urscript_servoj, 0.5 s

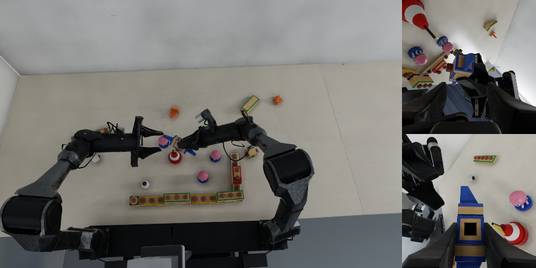R joints 17 107 -56 84 64 -79, 295 -8 169, -3 91 -41, 60 -31 -74, 31. L joints -8 90 -47 -77 59 -12, 288 75 209, 18 -86 -47, 73 -20 65, 51. Camera -40 -48 1013, 40 -3 -92, -5 -100 1
servoj([0.2884, 1.8745, -0.9767, 1.4689, 1.1208, -1.3808]) # right
rq_move(175) # right
servoj([-0.1454, 1.5735, -0.8195, -1.3435, 1.0328, -0.2111]) # left
rq_move(125) # left

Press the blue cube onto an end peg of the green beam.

servoj([0.2999, 1.8799, -1.0001, 1.4894, 1.0989, -0.7342]) # right
rq_move(255) # right
servoj([-0.1617, 1.5016, -0.8073, -1.3125, 0.9299, -0.7430]) # left
rq_move(123) # left
